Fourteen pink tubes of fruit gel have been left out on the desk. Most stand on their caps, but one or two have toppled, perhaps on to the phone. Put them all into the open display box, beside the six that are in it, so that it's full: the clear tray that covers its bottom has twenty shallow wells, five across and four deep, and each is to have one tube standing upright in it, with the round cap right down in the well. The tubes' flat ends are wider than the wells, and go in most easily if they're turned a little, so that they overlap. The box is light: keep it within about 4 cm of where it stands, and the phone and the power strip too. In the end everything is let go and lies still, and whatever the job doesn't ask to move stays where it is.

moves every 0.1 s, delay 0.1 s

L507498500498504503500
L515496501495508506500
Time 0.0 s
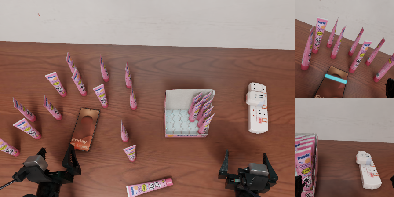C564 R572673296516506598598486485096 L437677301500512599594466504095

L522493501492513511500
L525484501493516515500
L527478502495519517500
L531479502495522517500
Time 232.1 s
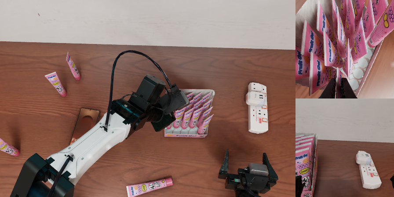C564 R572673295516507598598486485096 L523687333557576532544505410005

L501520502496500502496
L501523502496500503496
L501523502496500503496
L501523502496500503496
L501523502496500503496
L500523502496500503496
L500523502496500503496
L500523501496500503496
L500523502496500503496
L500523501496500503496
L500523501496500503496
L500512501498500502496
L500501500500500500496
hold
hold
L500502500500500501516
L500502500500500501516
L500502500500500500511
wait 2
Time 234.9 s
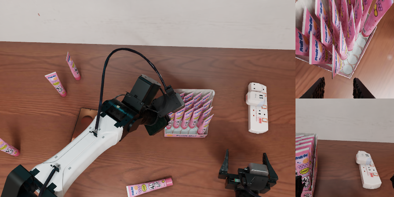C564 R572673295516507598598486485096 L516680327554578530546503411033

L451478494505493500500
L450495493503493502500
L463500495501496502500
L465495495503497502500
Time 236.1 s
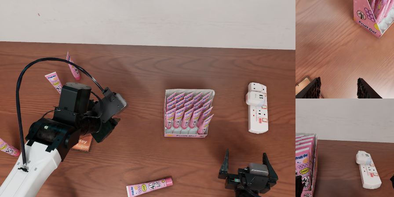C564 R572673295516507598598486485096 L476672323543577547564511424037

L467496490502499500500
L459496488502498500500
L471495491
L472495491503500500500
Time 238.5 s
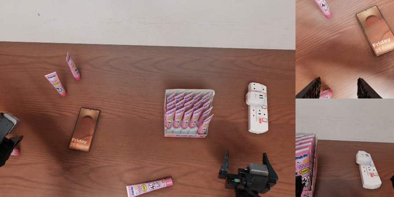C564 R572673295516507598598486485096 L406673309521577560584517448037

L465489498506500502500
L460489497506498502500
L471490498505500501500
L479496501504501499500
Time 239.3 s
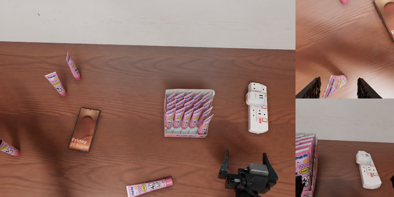C564 R572673295516507598598486485096 L390677307520577560586515452037

L490496504503500499500
L491497504503500498500
L491498504503500498500
L491499504503500498500
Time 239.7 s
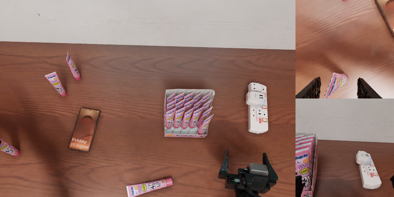C564 R572673295516507598598486485096 L389679307521578559587513452037

L491499504503500498500
L490498504503500498500
L491496504503500499500
L492493504504500500500
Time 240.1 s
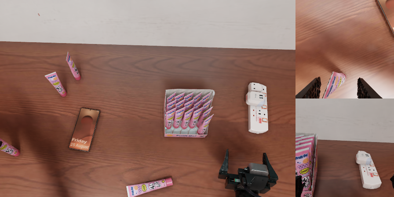C564 R572673295516507598598486485096 L388682307523578558587509452037

L493490504504500501500
L493490504504500501500
L493490504504500501500
L493491504504500501500
L493490504504500501500
L494493503504500500500
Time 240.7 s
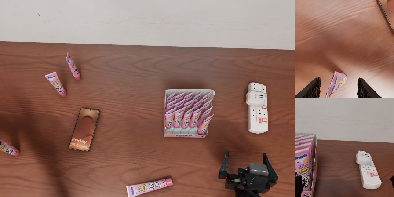C564 R572673295516507598598486485096 L387681307523578558587510452037

L495494503504500500500
L495494503503500500500
L496495503503501500500
L495495502503501500500
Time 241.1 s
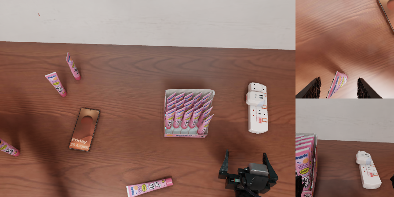C564 R572673295516507598598486485096 L387681307523578559588510453037

L496495502
L496495502
L496495502
L496495502
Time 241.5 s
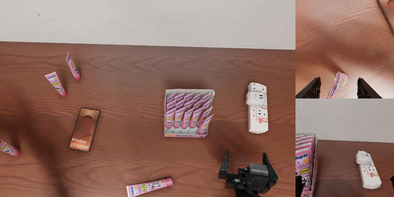C564 R572673295516507598598486485096 L387681307523578559587511452037

L496495502
L497495502
L497495502
L498496502
L498497501
L498497501
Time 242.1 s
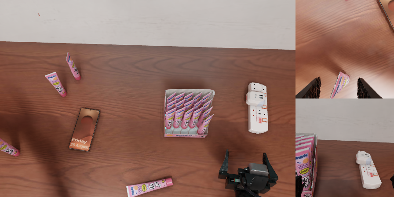C564 R572673295516507598598486485096 L386680308523577560587511452037

L498498501
L498498501
L499497501
L499497501
L498497501
L498497501
L498497501
L499498501
L499498501
L499498501
hold
L496505499499499498500
L493511498498498497500
L493517497497498495500
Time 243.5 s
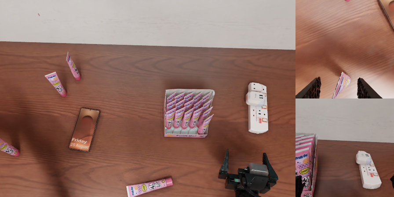C564 R572673295516507598598486485096 L386681308523577560587510452037

L494520497496498494500
L496517498497499495500
L497514499497499496500
L498507500
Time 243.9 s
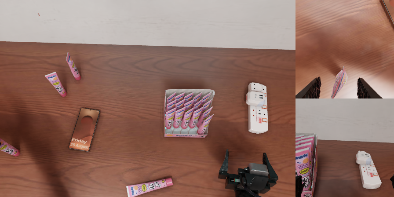C564 R572673295516507598598486485096 L385687307527578557589503454037

L498504500
L498501500
L498501500
L498501500500500500463
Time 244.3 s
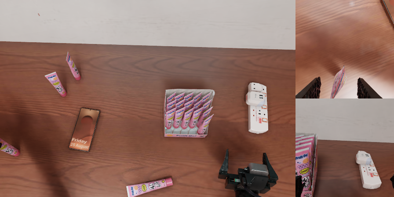C564 R572673295516507598598486485096 L385688307528578556589501454037

L498501500500500500463
L498501500500500500487
L499501499500500500494
L499501499500500500495
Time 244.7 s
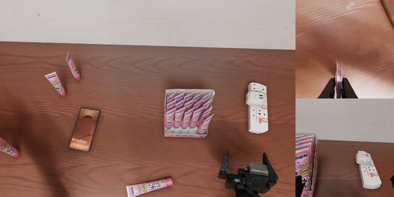C564 R572673295516507598598486485096 L384688307529578556589501454006

L499500499500500500495
L499491500
L500482500
L504469501
L510460502
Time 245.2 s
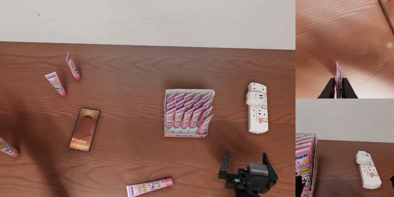C564 R572673295516507598598486485096 L385685307529578556589500454006

L512460503501500503495
L512460503502499504495
L510473503502500504495
L507484502
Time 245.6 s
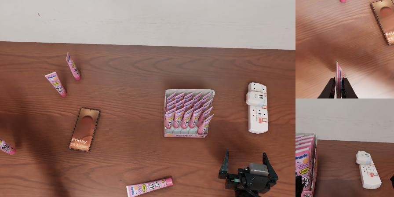C564 R572673295516507598598486485096 L387676307529578556589500454006

L505491502
L505491502
L505491502
L505491501
L505491501
L505491501
L505492501
L505491501
L504492501
L503493501
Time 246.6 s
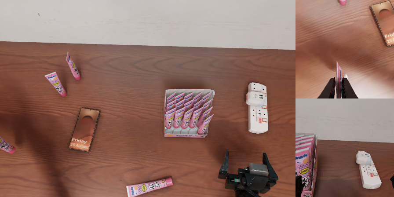C564 R572673295516507598598486485096 L387674307528577557589501454006

L503494501
L503494501
L503494501
L503494501
L503494501
L502494500
L501496500
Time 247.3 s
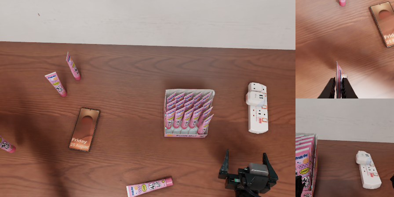C564 R572673295516507598598486485096 L388673307528577557589502454006

hold
hold
hold
L510500501
L519499502500502499495
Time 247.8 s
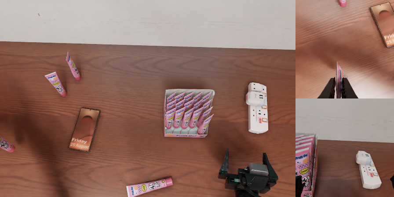C564 R572673295516507598598486485096 L388672308527578557589503454006

L533500501500503498495
L541505501499504497495
L543508501499504497495
L542507502499504497495
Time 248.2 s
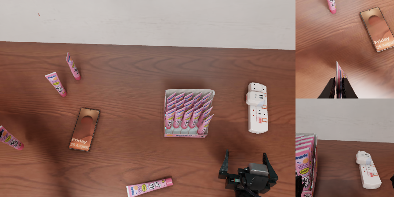C564 R572673295516507598598486485096 L399670308529577556586504449006

L542508502498503496495
L543508502498503496495
L530509500498501496495
L530510500498500497495
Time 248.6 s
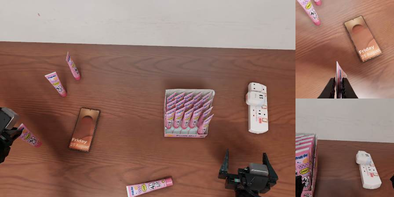C564 R572673295516507598598486485096 L413669310533576555582505444006

L533511501498501497495
L542510501497503496495
L528509499497501497495
L528511500496500497495
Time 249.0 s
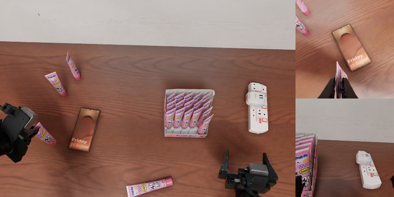C564 R572673295516507598598486485096 L425668310537575555580505440006

L532512501496500497495
L540512501496502497495
L527511499496500497495
L526512500496499497495
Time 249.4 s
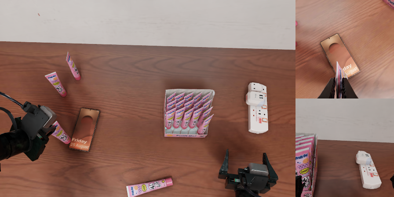C564 R572673295516507598598486485096 L437667311540574554576505436006

L530513501496500498495
L538512501495501498495
L525512500495499498495
L524513501495498499495
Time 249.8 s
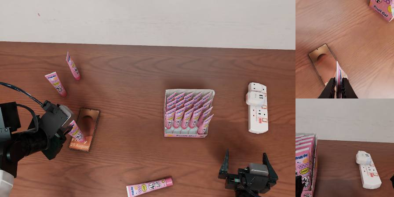C564 R572673295516507598598486485096 L450666312544573552573505432006

L529514502496499500495
L537513502496501500495
L523514501495499500495
L522514502495498500495
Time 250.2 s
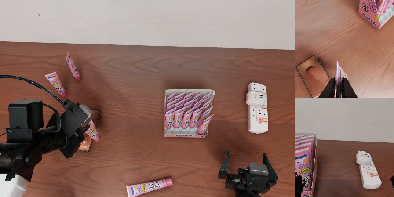C564 R572673295516507598598486485096 L462666312547573550569504428006

L527514504496499500495
L536514505496501500495
L523516504495499501495
L522516506495498502495
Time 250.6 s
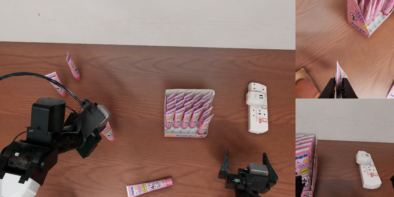C564 R572673295516507598598486485096 L473665312550572548566504425006

L527513509497499502495
L536510510498501501495
L524507510
L524504511500499501495
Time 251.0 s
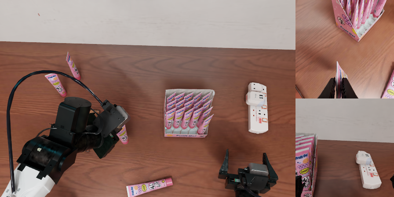C564 R572673295516507598598486485096 L484668311552573544563502422006

L530503513500500501495
L539503513500501501495
L526505512
L526505512500499502495
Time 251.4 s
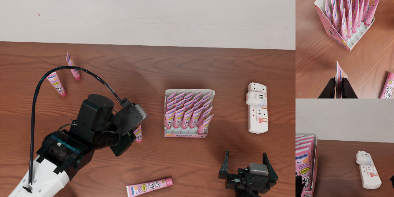C564 R572673295516507598598486485096 L496667312555573542559501420006

L530504513501500502495
L540504513501502501495
L527506512
L527506513501500501495
